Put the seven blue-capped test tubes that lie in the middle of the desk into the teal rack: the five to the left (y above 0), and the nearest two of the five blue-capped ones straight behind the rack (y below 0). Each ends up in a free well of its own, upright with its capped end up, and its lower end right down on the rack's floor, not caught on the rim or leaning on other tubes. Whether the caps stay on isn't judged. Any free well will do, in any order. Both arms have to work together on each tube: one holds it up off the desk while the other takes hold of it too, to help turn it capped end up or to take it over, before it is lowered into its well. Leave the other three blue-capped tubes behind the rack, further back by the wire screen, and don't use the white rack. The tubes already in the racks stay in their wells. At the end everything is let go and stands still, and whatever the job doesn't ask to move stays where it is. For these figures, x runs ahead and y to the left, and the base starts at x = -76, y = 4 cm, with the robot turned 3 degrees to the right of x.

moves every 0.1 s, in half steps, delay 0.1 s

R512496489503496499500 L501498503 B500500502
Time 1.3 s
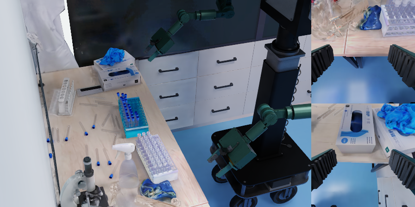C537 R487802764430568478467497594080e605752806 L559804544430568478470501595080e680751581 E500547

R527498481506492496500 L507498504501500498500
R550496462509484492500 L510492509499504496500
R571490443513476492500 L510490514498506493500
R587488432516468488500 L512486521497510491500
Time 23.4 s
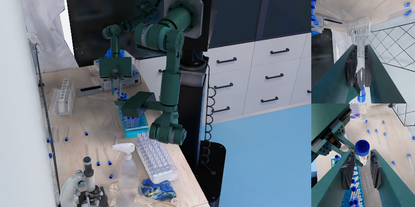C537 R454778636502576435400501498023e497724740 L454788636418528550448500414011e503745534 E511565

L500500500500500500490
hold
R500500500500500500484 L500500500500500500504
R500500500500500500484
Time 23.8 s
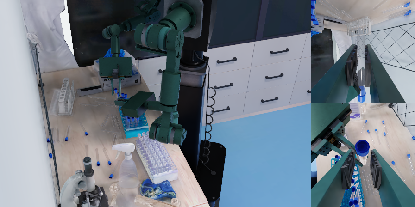C537 R454778636502576435400501498019e497724740 L454788636418528550448500414010e503745534 E511565

R500498500500500500492 L500500500500500500490
R500498500500500500495 L500500500500500502504
hold
L500498500500500500490
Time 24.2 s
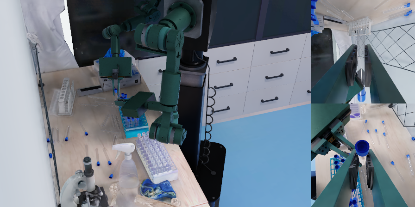C537 R454778636502576435400500497012e497724740 L454788636418527550448501414011e503745534 E511565

L500498500500500500504
hold
L500500500500500500490
hold
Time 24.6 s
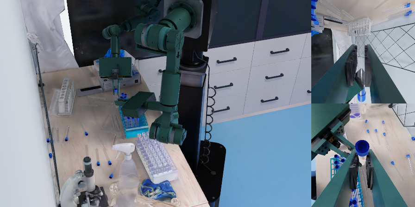C537 R454778636502576435400500497012e497724740 L454788636418528550448501414011e503745534 E511565

L504498498500500500538
L508496496500500500538
L531490475508496488530
L553484455516492478518
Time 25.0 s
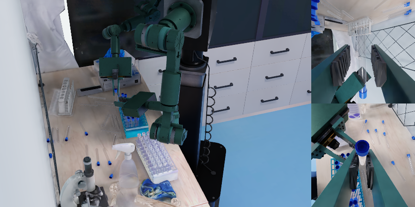C537 R454778636502576435400501498012e496724740 L456787635418528550448501414035e503744532 E511565

R502500500e486494512 L515498436529486461507
R504500502e484494516 L468512425539480447500
R510500506 L443518433537476443500
R518502508500498500490 L437520447537474443500
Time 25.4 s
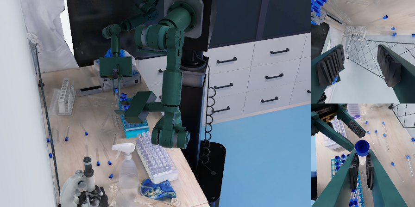C537 R455777636502576435400500497011e495724741 L456787622423542548465535413047e504738519 E511565

R528502511500496500490 L435522459535468445500
R536500513502496500490 L435522471533466445500
R546502517502494500490e499512534 L436522487533464445500
R552502521502492500490e499514538 L434524495531460447500
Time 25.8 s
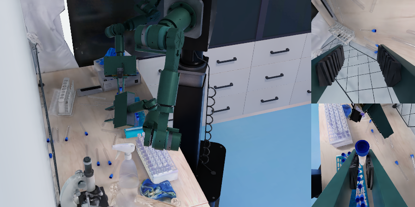C537 R461777638504576435400500494011e497727745 L442793614434561545506563423047e497733512 E511565

R556504523502490500490 L436524511529456447500
R560504523502490500490 L443524525527456447500
R561504525502490500490 L447520537525454449500
R561504525502490500490 L451520543521450450500
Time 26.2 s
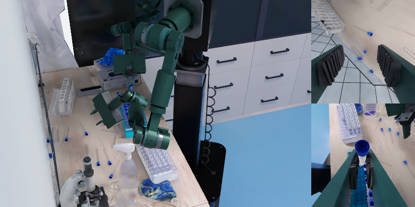C537 R473777643508577436401500487011e499731752 L429798617448576539554565446047e487737520 E511565

R554520521502490500490 L457518555519448452500
R548538517500490500490 L459518561517446454500
R532552511500490500490 L459520563513444454500
R514560506502492500490e504502506 L461524565511444456500
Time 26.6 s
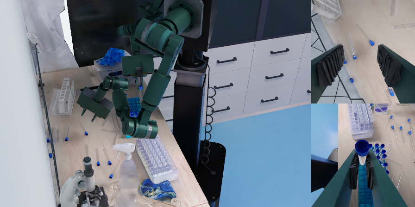C537 R483783647512577438402499480011e502735756 L419803627464588531589543483047e477743541 E511565

R508552502 L461532565509442458500
R506544500500498498490 L461540565505440458500
R506536500 L469550555503446464500
R506528502 L475560545501450468500
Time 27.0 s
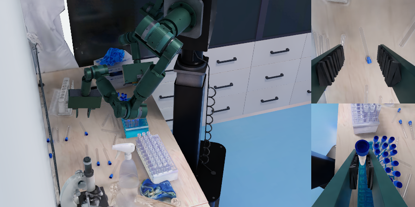C537 R484794647514578439403499477011e504736757 L410812639481595523596513526047e468744566 E512565

R504518502 L487550526500468480500
R504512500 L496534512500486492500
R504506500 L500518504500492496500
hold
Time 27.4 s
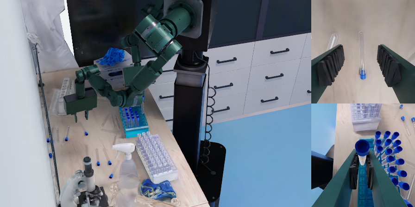C537 R484797648514578439403499477011e505737756 L408822644489598519590501544047e464741579 E512565

hold
hold
hold
hold
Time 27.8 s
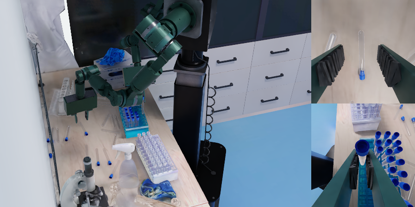C537 R484797647514578439403499477011e505737756 L408822644489598519589501545047e464741579 E512565

hold
hold
hold
R498504502 L502504500500500500477
R496508504500498502490 L502508498500500500477
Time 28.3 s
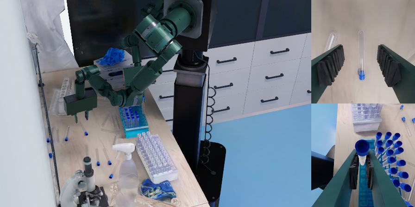C537 R485797647514578438403500477011e505737756 L408822644489598519589501545043e464741579 E512565

R496520504 L500518498500500500486
R496532504502500502490 L500524498
R498542502 L500530498
R498550500 L500534500500498500500
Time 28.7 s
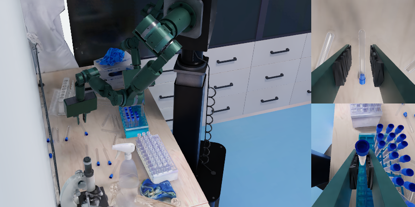C537 R484803649513578439403498476011e506737756 L407826643489598519589501546026e464741580 E512565

R500546500 L502528500
R502538500 L502520500
R500526498 L500514500
R500514498 L500508500
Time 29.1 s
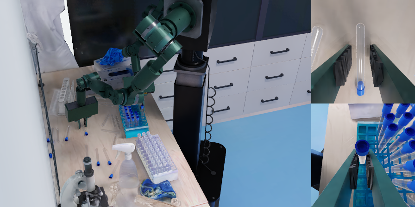C537 R483812649513579440403498476011e508737754 L408832643489598519588500547025e465741582 E512565

R500506500
hold
hold
hold
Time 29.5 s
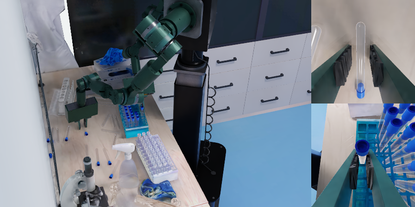C537 R483814649513579440403498476011e508737753 L408833643489598519588501547025e465741582 E512565

R500500500498500500514 L500500500500500500481
R500500500500500500512 L500500500500500500481
R500500500500500500507 L500500500500500500490
hold
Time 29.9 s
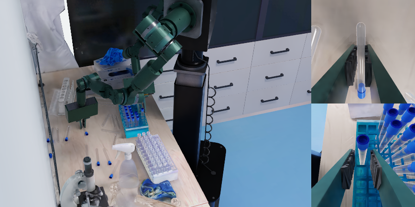C537 R483813648513578439403498477023e508737753 L408833643489598519588501547011e465741582 E512565

hold
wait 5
R500496502 L500482500
R498494506 L500466500
R496488516 L506446488502524516490
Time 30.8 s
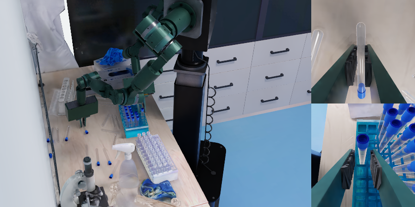C537 R483813649513578439403498476023e508738754 L408830645489597520589500546011e466741580 E512565

R495482524 L511428478505548530490
R495466522 L523444459499556538504
R496450518 L527458453497560544500
R496442512500502500500 L533466453493558544490
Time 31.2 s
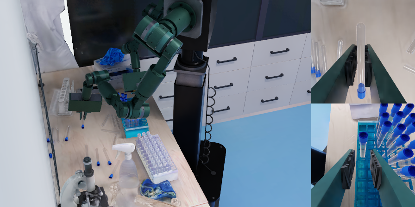C537 R483807653513578439403499477023e507738759 L411816640474593528597523512011e472745563 E511565

R496440506500504500500 L531468457491556546490
R488440510500506500500 L533470463487556548504
R480442514500506500500 L537470467485554548500
R470448515500508500500 L539470475483550550490
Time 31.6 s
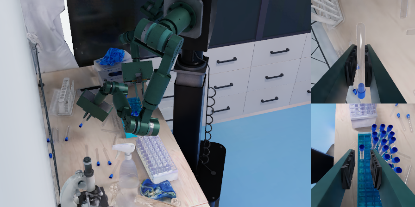C537 R481794655512578438402499480023e504737764 L418809632456582536578555469011e481745542 E511565

R464452515500508500500 L540470479479548553490
R458458501500508500500 L544470487475546553504
R452460485500508500500 L546470491473544555500
R451464475498508500500 L546472499471542557490
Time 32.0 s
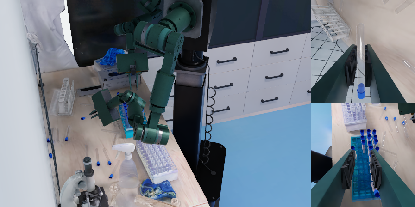C537 R473784656508578438401499486023e499734765 L426802628440568543534570437011e489742529 E511565

R451466471498510500500 L546472503469540557490
R453470469500508500500 L550472509467534557504
R453470467498508500500 L552474511465532559500
R459474469498506500500 L554474517463528559490
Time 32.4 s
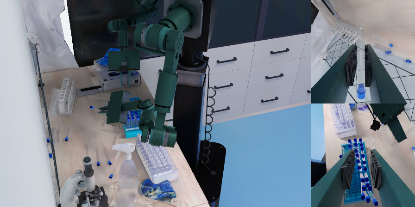C537 R463777650504577437400499493023e494729758 L436796629427549548484555418011e496741526 E511565

R465480473500504500500 L554474521461524559490
R474482479 L555474527463520555504
R478486483498504500500 L555474527467516551500
R484492488 L542480521477510537490
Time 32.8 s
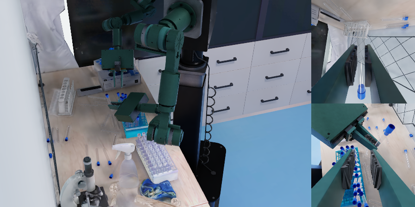C537 R456773645502577436400500496023e491724752 L448790634419529550452515413011e501744531 E511565

R492494492 L528486513487504522490
R496496496 L512494506494502510504
Re492492502
L500500500500500500490
